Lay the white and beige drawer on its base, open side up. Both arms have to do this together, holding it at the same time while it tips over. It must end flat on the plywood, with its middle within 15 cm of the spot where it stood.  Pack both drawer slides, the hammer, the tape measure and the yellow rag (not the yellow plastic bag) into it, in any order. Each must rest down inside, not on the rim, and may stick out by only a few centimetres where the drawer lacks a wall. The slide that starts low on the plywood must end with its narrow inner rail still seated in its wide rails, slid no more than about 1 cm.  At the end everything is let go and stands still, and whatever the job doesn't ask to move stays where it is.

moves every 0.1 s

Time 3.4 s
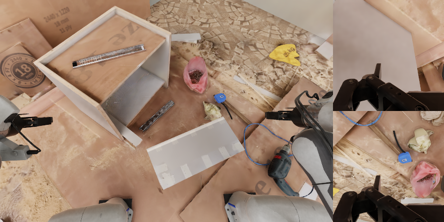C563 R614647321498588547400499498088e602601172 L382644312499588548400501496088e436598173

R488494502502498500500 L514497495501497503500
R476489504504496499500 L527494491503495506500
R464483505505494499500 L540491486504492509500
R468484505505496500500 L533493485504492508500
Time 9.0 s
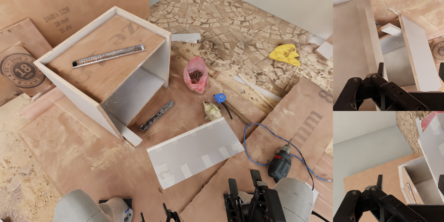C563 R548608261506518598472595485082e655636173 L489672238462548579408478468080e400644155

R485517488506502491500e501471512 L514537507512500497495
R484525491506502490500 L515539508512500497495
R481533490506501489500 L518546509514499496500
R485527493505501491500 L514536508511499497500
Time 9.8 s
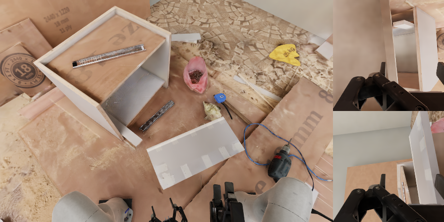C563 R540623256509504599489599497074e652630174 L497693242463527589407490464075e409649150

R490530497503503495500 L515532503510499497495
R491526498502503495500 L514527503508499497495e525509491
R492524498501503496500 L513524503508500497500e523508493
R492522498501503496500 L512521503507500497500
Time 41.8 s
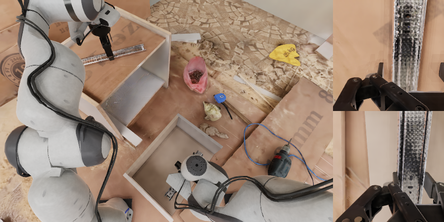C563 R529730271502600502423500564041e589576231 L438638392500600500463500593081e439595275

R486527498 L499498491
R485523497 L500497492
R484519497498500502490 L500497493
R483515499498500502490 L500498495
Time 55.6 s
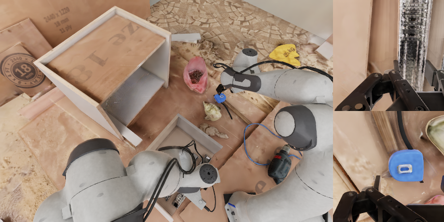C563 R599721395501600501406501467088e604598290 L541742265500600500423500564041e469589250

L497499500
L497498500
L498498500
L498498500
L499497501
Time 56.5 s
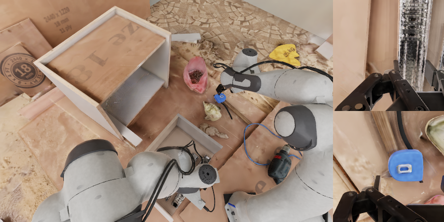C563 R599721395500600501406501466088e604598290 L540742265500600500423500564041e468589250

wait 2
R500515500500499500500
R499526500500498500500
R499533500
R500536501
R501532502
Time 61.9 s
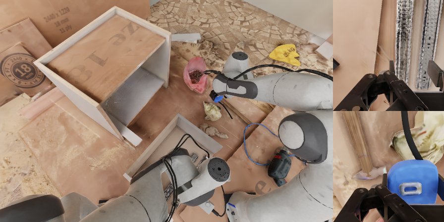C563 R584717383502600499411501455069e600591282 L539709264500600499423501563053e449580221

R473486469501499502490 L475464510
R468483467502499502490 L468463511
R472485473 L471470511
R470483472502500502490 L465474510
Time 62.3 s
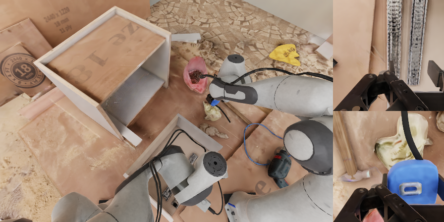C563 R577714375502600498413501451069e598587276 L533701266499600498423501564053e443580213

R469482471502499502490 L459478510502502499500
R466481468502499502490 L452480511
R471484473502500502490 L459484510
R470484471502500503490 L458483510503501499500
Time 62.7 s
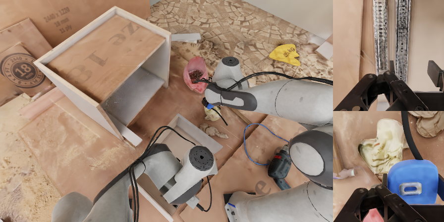C563 R568709367502600499415501447069e596584270 L523696269499600498423501564053e435582205

R469483470501500503490 L456483509503501499500
R466482467501499503490 L452481510
R472485473 L461484508
R471485471501500502490 L459484508502501498500
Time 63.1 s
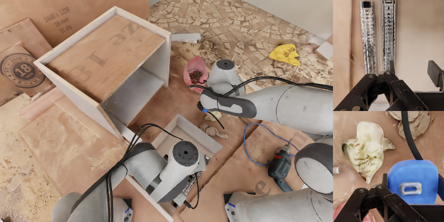C563 R560706360502600499417501444069e595581264 L512692271499600498423501564053e428585197

R470485469501500502490 L457484509502502499500
R466484466501500502490 L451483511502502499500
R472486472 L459486510503502500500
R470486470501500502490 L456485512504501500500
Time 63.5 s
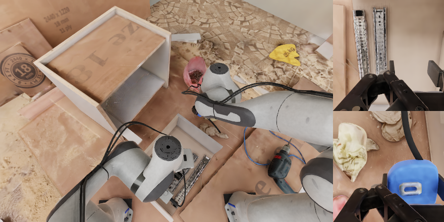C563 R551703352502600500419501441069e593579258 L502688272501600496424503565053e422588191

R469487469501500502490 L453484514504501501500
R466488466500499502490 L447483516504501501500
R472490472 L455486514504501501500
R471491471500500502490 L454486514504501501500
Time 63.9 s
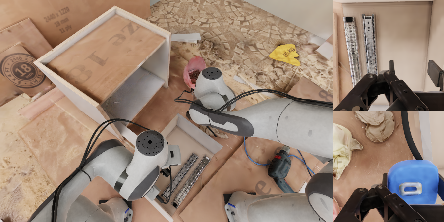C563 R543700344502600500422501437069e592577253 L491684275501600497424503565053e417593184

R469492470501500502490 L452485513504501501500
R465493467501500502490 L447484515503501501500
R471494472 L455487513503501501500
R470498472500501502490 L454487513503501501500
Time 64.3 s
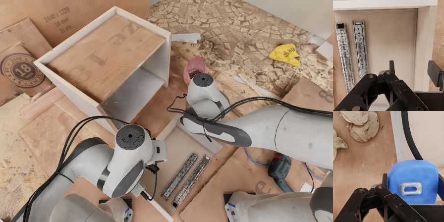C563 R534699336502600500424501435069e591577249 L480680277502600497425503566053e414598179

R470503471500501502490 L452486513503501502500
R466506468500501502490 L447485514503501502500
R472505474 L456487512503500502500
R471511476501502503490 L455486511503500502500
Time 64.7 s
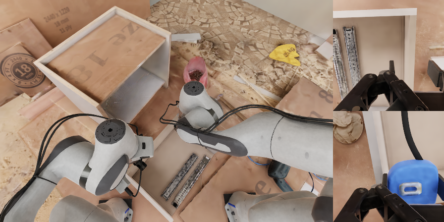C563 R526701327503600499426501433069e590577247 L469677280502600498425503567053e414602174

R470517478501502503490 L453485511503500502500
R467524477502501503490 L447483513503501502500
R471522482501502503490 L456485512
R474529486501501503490 L455483512
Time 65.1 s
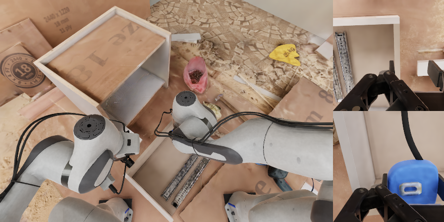C563 R519706320502600499427501432069e588577248 L458674283502600499426503567053e415605171

R477536491502502503490 L453482512
R477543492502502503490 L447480513501500503500
R480537494501502503490 L455483511
R482540496501502503490 L454482511
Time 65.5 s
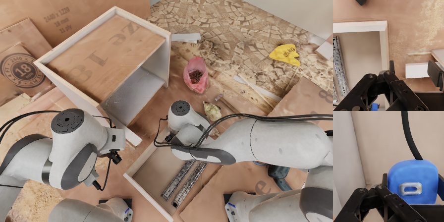C563 R516716316502600499427501432069e585579255 L448670285502600499426502567053e416606169

R485543500501502503490 L452482511
R487546501501502503490 L448481512
R489540501501502503490 L454483511
R490537502500503503490 L466488508
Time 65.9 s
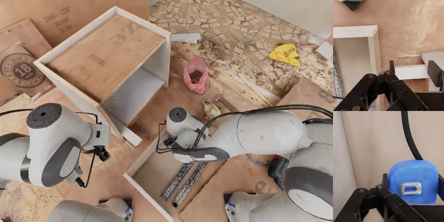C563 R515727315503600500428502431069e582583263 L437666287503600500426502568053e417606168

R490532503501503503490 L477492506500500503500
R489528504501503503490 L483495504500500504500
R488524505501503503490 L485497504499500504500
R488520505501502503490 L485497504499500504500
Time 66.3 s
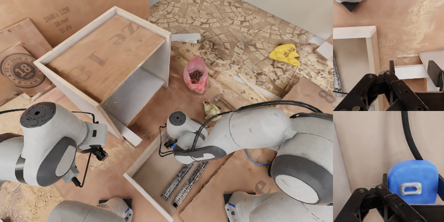C563 R516735315503600499427501431069e580586268 L436665288503600501427502568053e418606168

R487517506501502503490 L485497504499499504500
R487514506501503503490 L487497503
R487513506501503503490 L491497502
R487513506501503503490 L495498501
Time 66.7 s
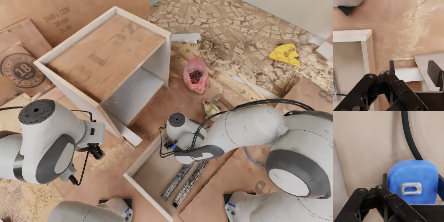C563 R515738315503600499427501431069e578588271 L433664288500600500426500567053e419605169

R488513506502502503490
R488511506502502503490
R488509506501503503490
R488506505501503504490
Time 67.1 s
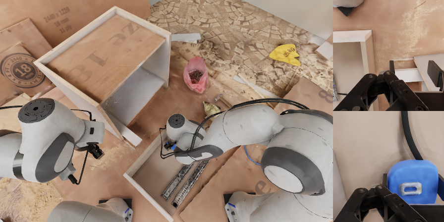C563 R515741315503600499427502431069e577589272 L432664289499600499426500567053e419604170

R488504506501503504490
R488503506501503503490
R489503505501503503490
R490503504501502503490
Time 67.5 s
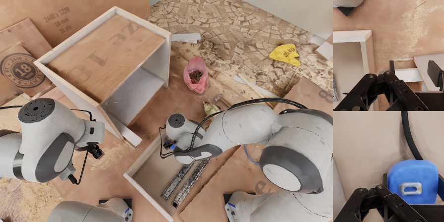C563 R514741316501600500426501432069e577590273 L432664289499600499426500567053e419604170

R493503503
R497502501
hold
hold
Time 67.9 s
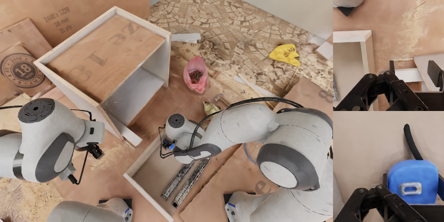C563 R512742316500600500426500433069e576591274 L432664289499600499426500567053e419604170

hold
hold
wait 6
L501502500
R501498500500500499519 L501502500
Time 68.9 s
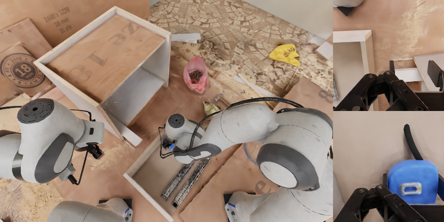C563 R512742316500600500426500433069e576591274 L432664289500600500426500567053e419604169

R501499500500500499519 L501501500
R501498500500500499519
R501499500500500499512
hold
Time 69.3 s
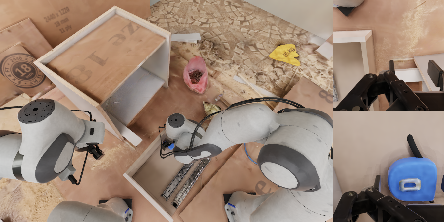C563 R512741317499600501426500433088e577590274 L432664288499600499426500567053e419604169

R502501498
R502501498
R502501498
R502501499
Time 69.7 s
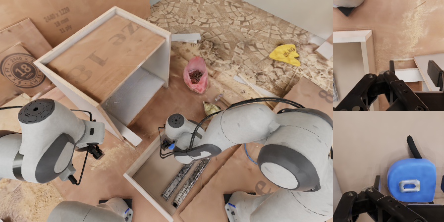C563 R512741316500600500426500433088e577590274 L432664288499600500426500567053e419604169

hold
hold
hold
R499477500
R499454500
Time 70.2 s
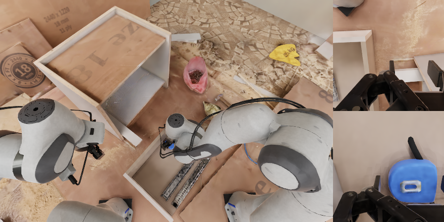C563 R513740317501600500426501433088e577589272 L432664288500600500426500568053e419604169

R499432499
R500418498
R505414499
R510416500
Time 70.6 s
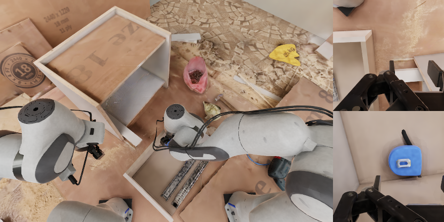C563 R512718318502600501425502434088e583581259 L432664288500600500426500568053e419604169

R521435506
R529454513
R535471518498498502500
R539488521497499502482
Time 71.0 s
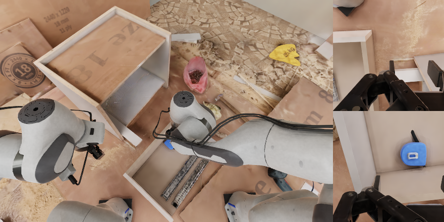C563 R519702322502600503425503434086e588577247 L432664288500600500426500568053e419604169

R542498522497499503482
R543503523498499503486
R531505515498498503500
R530504516498498503500
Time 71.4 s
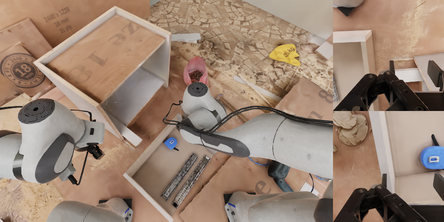C563 R531701330503600501425503434070e591576246 L432664288500600500426500568053e419604169

R530504517499498503500
R535504521499499503500
R528504517499499503500
R530506518499499503500
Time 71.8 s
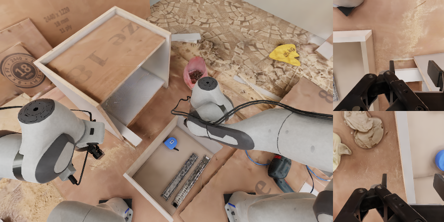C563 R541702336503600501424502435070e592576247 L432664289500600500426500567053e419604169

R530508520500498503500
R534510523500498503500
R527510519500498503500
R528513522500498503500
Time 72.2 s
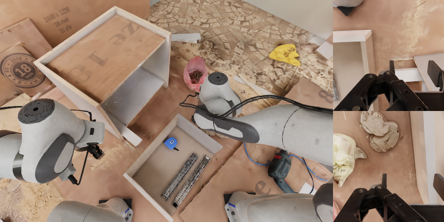C563 R551702341503600500424502435070e594576249 L432664289500600500426500567053e419604169

R529515524500498503500
R533517529500498503500
R525516526500498503500
R526517528501498503500
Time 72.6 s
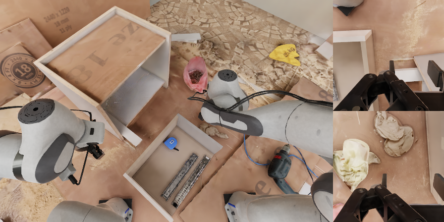C563 R560704346502600499423501436070e595577251 L432664289500600500426500567053e419604169

R527517531501498502500
R532518535501497502500
R525516530501497502500
R527518532501497502500
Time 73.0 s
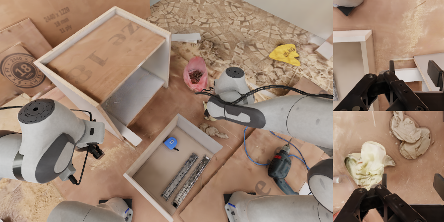C563 R569707352502600500423501436070e597578256 L432664289500600500426500567053e419604169

R528519533501498502500
R532521535501498502500
R526519530501498502500
R527520532501497502500
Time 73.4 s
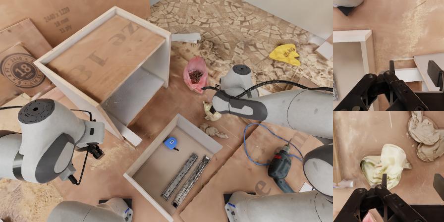C563 R578710358502600499423501437070e598580261 L432664289500600500426500567053e419604169

R528521533501497502500
R533523536501497502500
R526520531501498502500
R528522532501498502500
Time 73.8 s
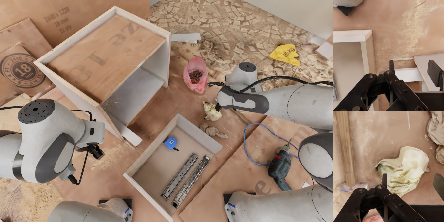C563 R587713364501600499422500437070e601582267 L432664289500600500426500567053e419604169

R529522533501498502500
R534523536502497502500
R527521531502497502500
R529522532502497501500
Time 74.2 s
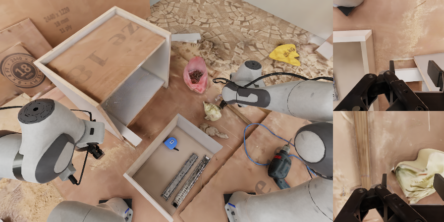C563 R596717370501600499422500437070e603585273 L432664289500600500426500567053e419604169

R530523533501498501500
R534524536501498502500
R527521531501498502500
R527529529501498502500
